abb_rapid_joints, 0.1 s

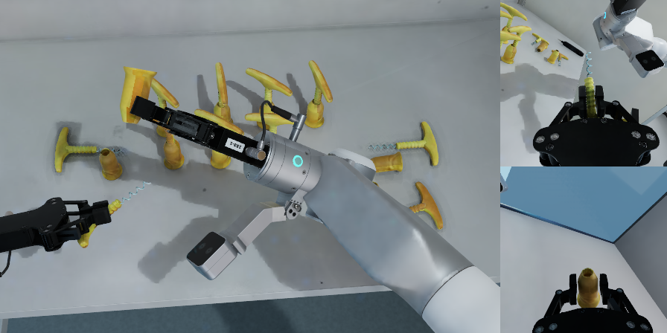R joints 64 14 -74 -49 -62 -21 -63, 530 99 355, 4 83 55, -61 -42 68, 27. L joints -39 43 38 -61 -65 24 -75, 506 171 180, 23 -97 3, -80 -17 58, 10. Camera 149 1 870, 52 -1 -85, -1 -100 1
T_ROB_R: MoveAbsJ [64.5,13.6,-73.8,-49.4,-61.8,-21.3,-63.5], vmax, fine, tool0;
T_ROB_R: g_MoveTo 27.4;
T_ROB_L: MoveAbsJ [-38.6,43.1,38.1,-60.6,-64.6,24.4,-74.5], vmax, fine, tool0;
T_ROB_L: g_MoveTo 9.8;

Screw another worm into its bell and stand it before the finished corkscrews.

T_ROB_R: MoveAbsJ [64.4,13.6,-73.7,-49.4,-61.9,-21.3,-63.5], vmax, fine, tool0;
T_ROB_R: g_MoveTo 0.0;
T_ROB_L: MoveAbsJ [-35.1,42.2,38.8,-61.8,-76.5,27.8,-75.5], vmax, fine, tool0;
T_ROB_L: g_MoveTo 0.0;
